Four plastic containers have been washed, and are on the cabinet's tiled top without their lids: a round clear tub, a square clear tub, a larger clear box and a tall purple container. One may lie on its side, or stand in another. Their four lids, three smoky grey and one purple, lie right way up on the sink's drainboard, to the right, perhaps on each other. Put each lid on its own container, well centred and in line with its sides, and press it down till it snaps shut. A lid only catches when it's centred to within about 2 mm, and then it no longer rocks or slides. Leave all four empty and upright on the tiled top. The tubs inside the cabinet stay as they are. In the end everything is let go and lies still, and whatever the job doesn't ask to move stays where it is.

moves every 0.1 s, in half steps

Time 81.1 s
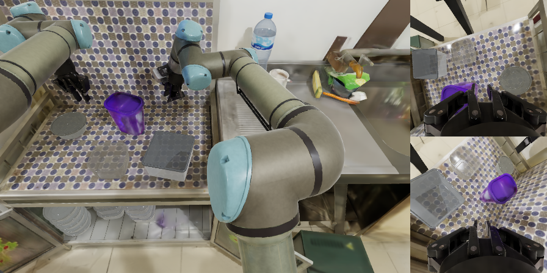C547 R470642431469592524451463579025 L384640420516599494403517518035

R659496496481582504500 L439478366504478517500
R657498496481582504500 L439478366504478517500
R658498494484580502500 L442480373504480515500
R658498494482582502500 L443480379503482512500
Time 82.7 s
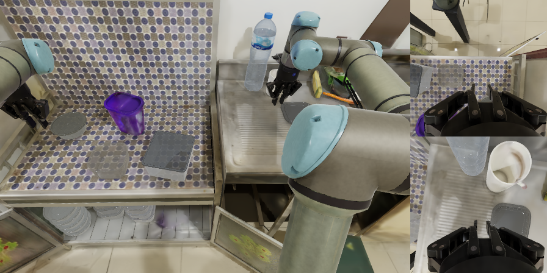C547 R578643426500600503599500514025 L366635381501600499400501497035

R563502497494532501500
R542502499496522500500
R518500500498508500500
R508500499
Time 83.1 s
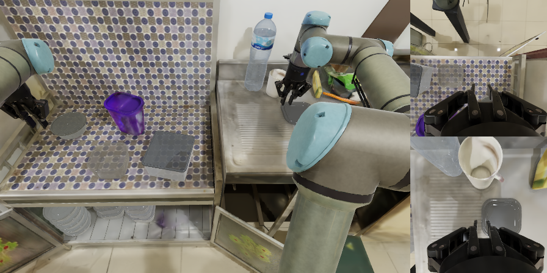C547 R585643426500600501600500501025 L366635381501600499400501497035

hold
hold
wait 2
R504520500
R506542503
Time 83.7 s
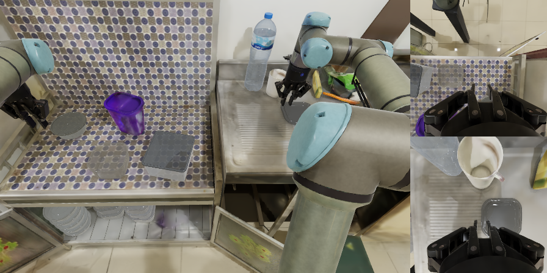C547 R586645426500600501600500501025 L366635381501600499400501497035

R508560503
R506568503
R504550500
R500532500
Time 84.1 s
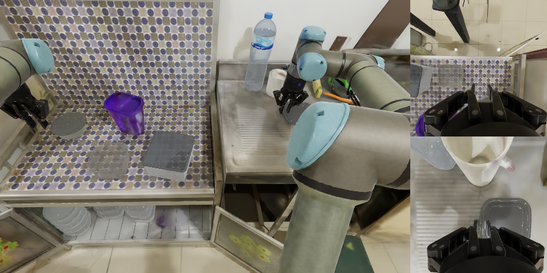C547 R587655426500600501600500501025 L366635381501600499400501497035

R500512500
R500508500
R500504500
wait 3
R500502500
R500504500
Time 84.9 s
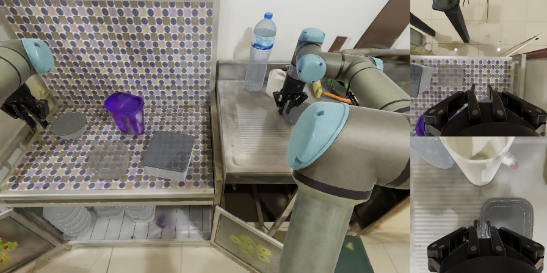C547 R587656426500600501600500501025 L366635381501600499400501497035

R500504500
R500504500
R500504500
R500504500
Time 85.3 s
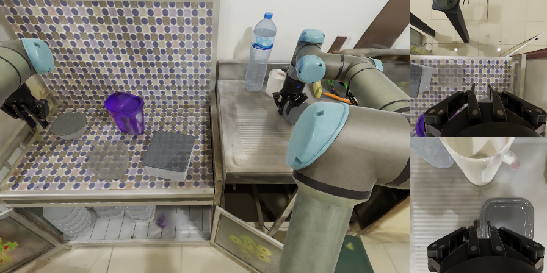C547 R587656427500600501600500501025 L366635381501600499400501497035

R500500500
hold
R500498500
R500496500
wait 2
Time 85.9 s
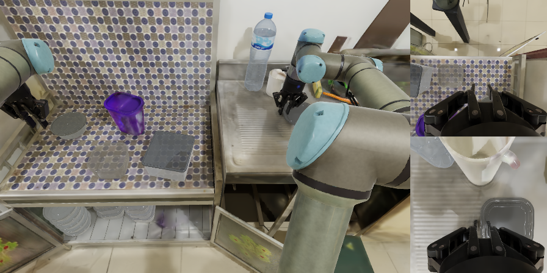C547 R587656426500600500600500501025 L366635381501600499400501497035

hold
hold
R500498500500500500475
R500498500500500500475
R500500500500500500476
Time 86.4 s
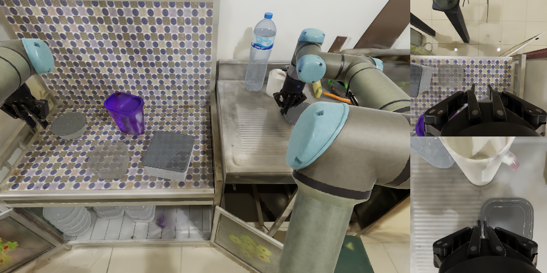C547 R587656427500600500600500501007 L366635381501600499400501497035

R500500500500500500493
R500500500500500500494
R500500500500500500494
R500500500500500500494
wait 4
R500486500
R500472500
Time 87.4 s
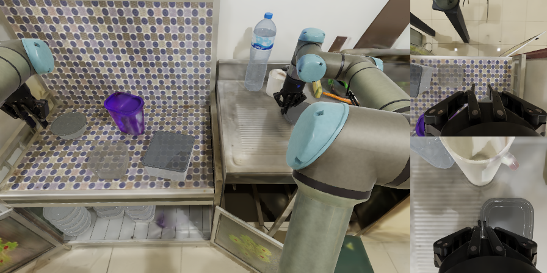C547 R587655427500600500600500501006 L366635381501600499400501497035

R473460491500492500494
R448454482502482500494
R399470464502466500494
R374490453500458500494
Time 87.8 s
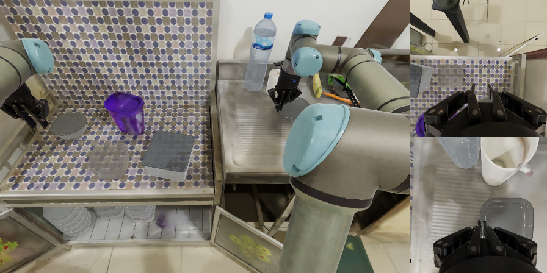C547 R575649423500600501599500515006 L366635381501600499400501497035

R353504445500452500494
R353504447500450500494
R353504445500450500494
R351502445500450500494
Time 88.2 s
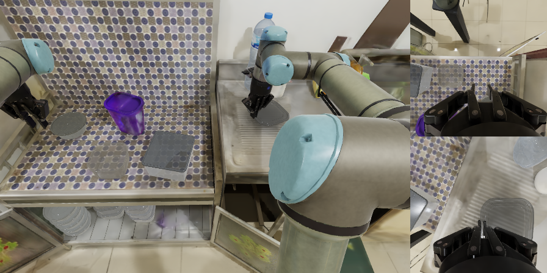C547 R549651413499600500590501544006 L366635381501600499400501497035

R351500445500450500494
R351498445502450500494
R351498445500450500494
R351500445500450500494
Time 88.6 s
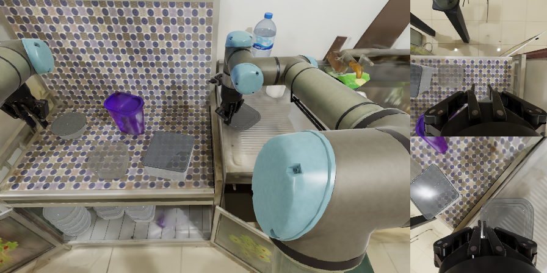C547 R522651403499600500572501570006 L366635381501600499400501497035

R351500445500450500494
R353500447502450500494
R353502445500452500494
R351502445500450500494
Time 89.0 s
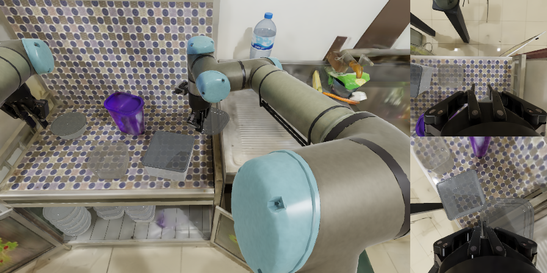C547 R495651393499600500547500589006 L366635381501600499400501497035

R353510445500450500494
R353516445500450500494
R361524450500454500494
R369524453500456500494
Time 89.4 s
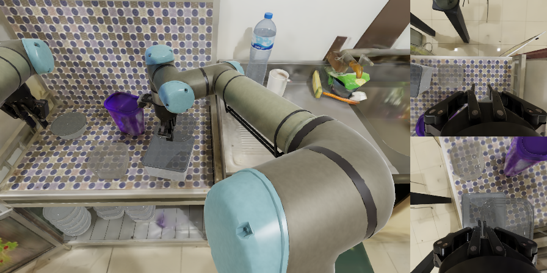C547 R469654384499600500518500598006 L366635381501600499400501497035

R392524461500462500494
R409518467500468500494
R442512479500480500494
R462508484500488500494
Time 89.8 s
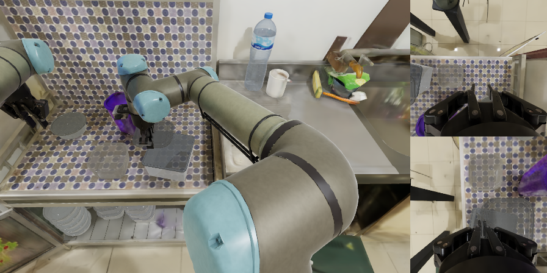C547 R455657378499600500500500600006 L366635381501600499400501497035

R485504494
R492502497
hold
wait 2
R482506496
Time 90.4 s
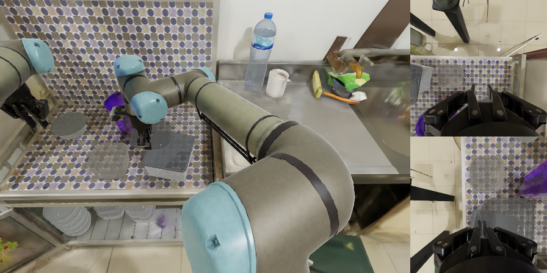C547 R453657378499600500499500600006 L366635381501600499400501497035

R467512490
R424524479
R395532472
R363542464500498500494
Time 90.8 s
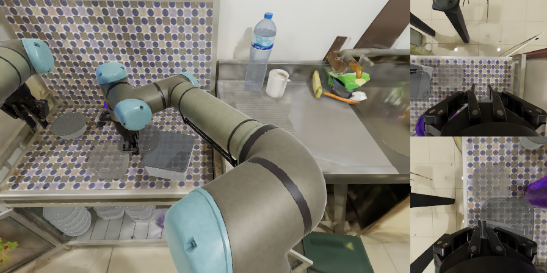C547 R439662374499600500498500600006 L366635381501600499400501497035

R359544462
R365546462
R375544464
R410540474
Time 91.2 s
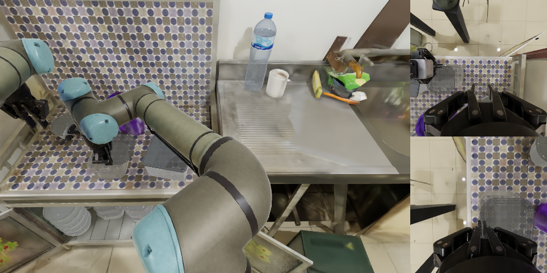C547 R415669368499600500498500600006 L366635381501600499400501497035

R438536481
R475528493
R488520497
R500510500
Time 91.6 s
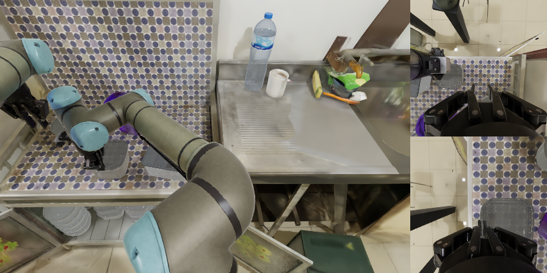C547 R410674366499600500498500600006 L366635381501600499400501497035

R500506498
hold
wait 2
R500506500
R500510500
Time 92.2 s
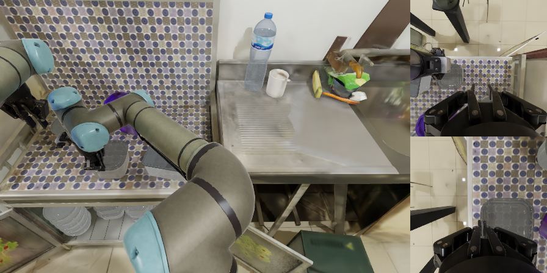C547 R410674366499600500498500600006 L366635381501600499400501497035

R500512500
R502512500
R502510500
R500508500
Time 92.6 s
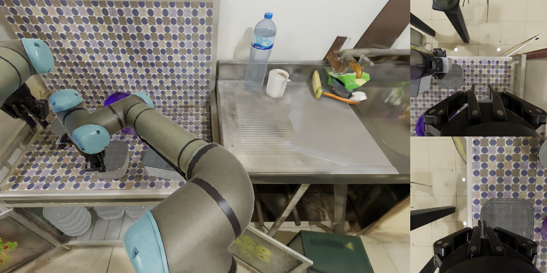C547 R410676366499600500498500600006 L366635381501600499400501497035

R500504500500500498514
R500502500500500498513
R500500500500500498513
hold
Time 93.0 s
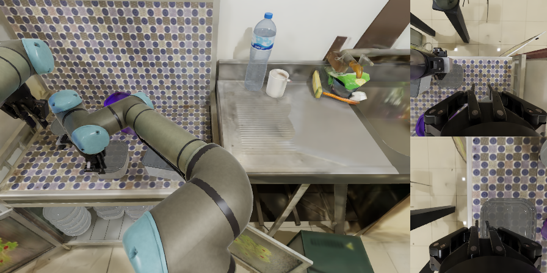C547 R410677366500600500498500600019 L366635381501600499400501497035

hold
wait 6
R500496500
R500492500
R502486502
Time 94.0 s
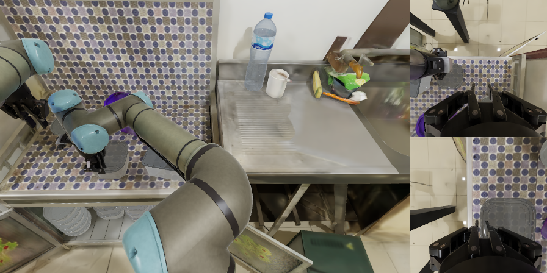C547 R410676366500600500498500600019 L366635381501600499400501497035

R502482502
R499480522500498500481
R497476542500500500481
R496484568500500500482
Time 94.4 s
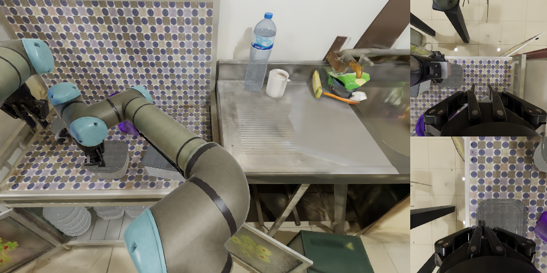C547 R409673371500600500497500600001 L366635381501600499400501497035

R498496574
R498506568
R500510554
R500512532
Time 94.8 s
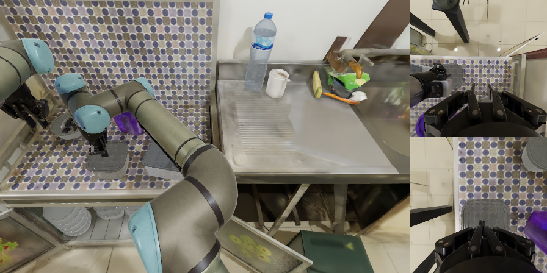C547 R409673382500600499497501600000 L366635381501600499400501497035

R501510522
R501506508
R501502506
hold
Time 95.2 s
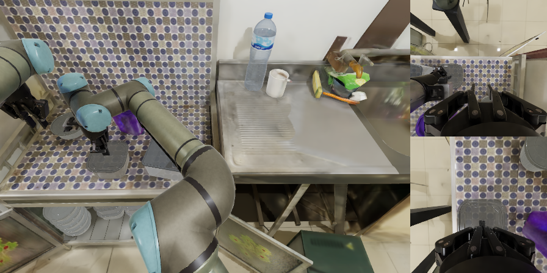C547 R409674384500600499497501600000 L366635381501600499400501497035

hold
R502502502
R502504502
R502506502
R502508502
R502508500
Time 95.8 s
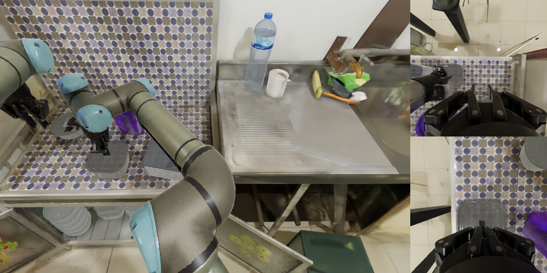C547 R409675384500600499497501600000 L366635381501600499400501497035

R502508500
R500508500
R500500500
R500500500
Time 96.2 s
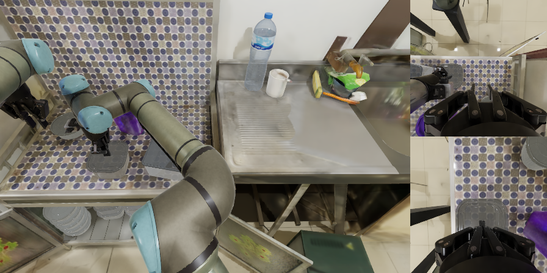C547 R409676384500600499497501600000 L366635381501600499400501497035

R500504500
hold
R500502500
R500504500
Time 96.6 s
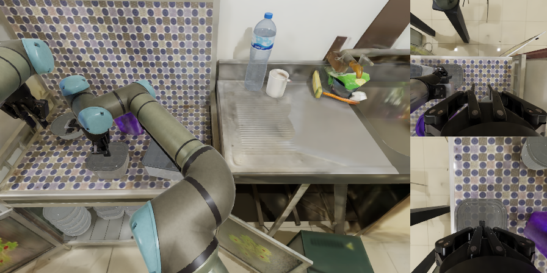C547 R409677384500600499497501600000 L366635381501600499400501497035

R500504500
R500502500
R500504500
R500506500
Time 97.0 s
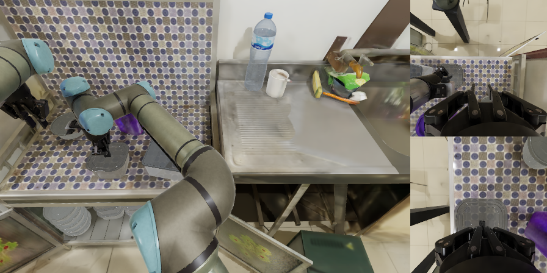C547 R409678384500600499497501600000 L366635381501600499400501497035

R500504500
R500504500
R500504500
R500504500
R500506500
R500508500
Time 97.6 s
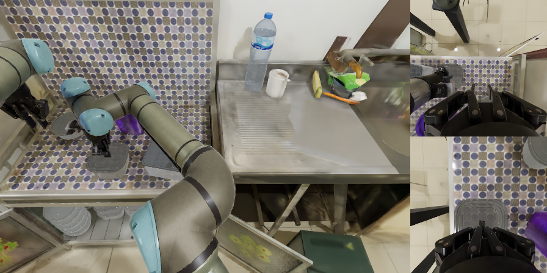C547 R409679384500600500497500600000 L366635381501600499400501497035

R502508498
R502508498
R502506498
R502506498
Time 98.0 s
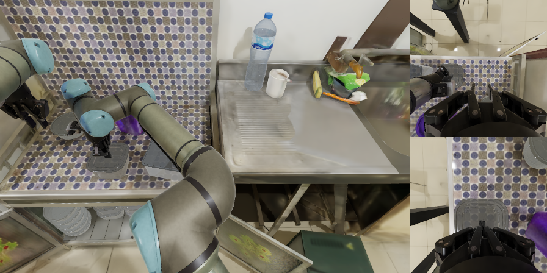C547 R409679384500600500497500600000 L366635381501600499400501497035

R502508498
R500500500
hold
hold
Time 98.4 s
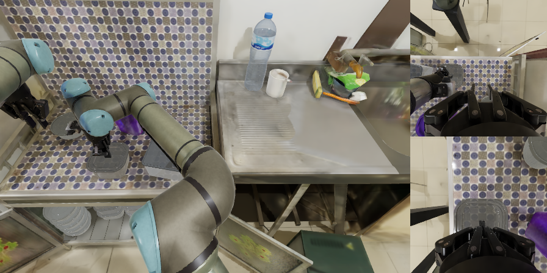C547 R409679384500600500497500600000 L366635381501600499400501497035

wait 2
R502494500
R502484498
R512460499500500500540
R518438502502500500540
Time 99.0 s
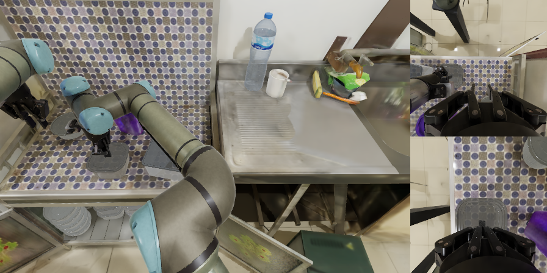C547 R410676384500600499497501600008 L366635381501600499400501497035

R543416507502500502540
R563416509500500500540
R581416511500500500540
R579422511500500500529
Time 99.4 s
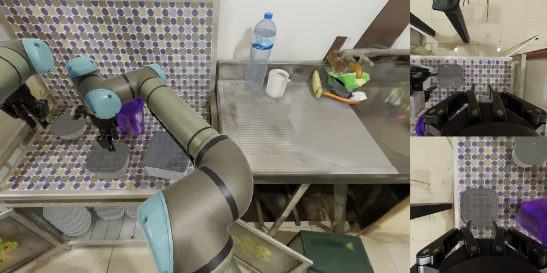C547 R421662386500600499497501600061 L366635381501600499400501497035

R570438508500500500516
R555446508
R536464504
R526474503
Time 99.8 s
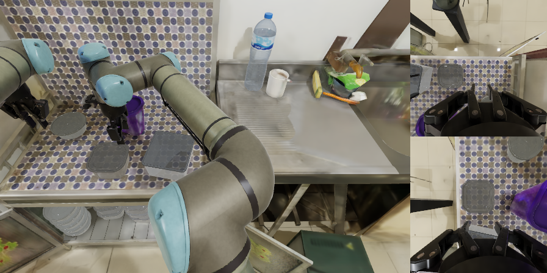C547 R430653387500600499497501600070 L366635381501600499400501497035

R510488501
R504492498
R500496500
hold
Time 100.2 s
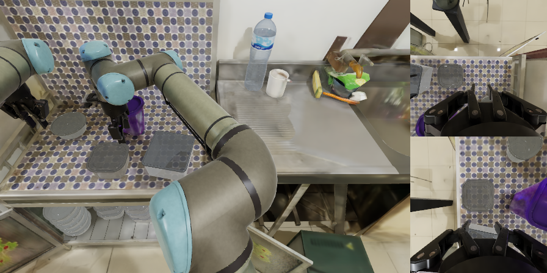C547 R431652387500600499497501600070 L366635381501600499400501497035

hold
hold
hold
hold
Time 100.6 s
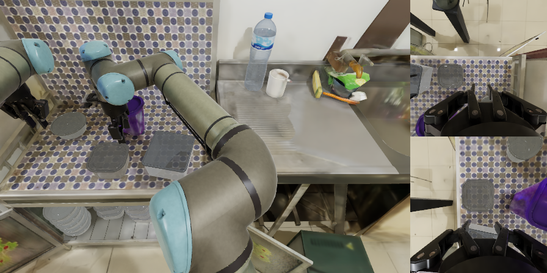C547 R431652387500600499497501600070 L366635381501600499400501497035

hold
hold
hold
hold
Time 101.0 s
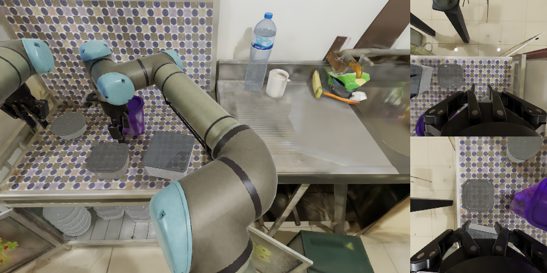C547 R431652387500600500497500600070 L366635381501600499400501497035

hold
hold
hold
hold
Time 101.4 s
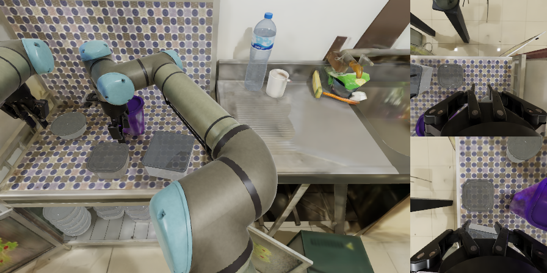C547 R431652387500600500497500600070 L366635381501600499400501497035

done
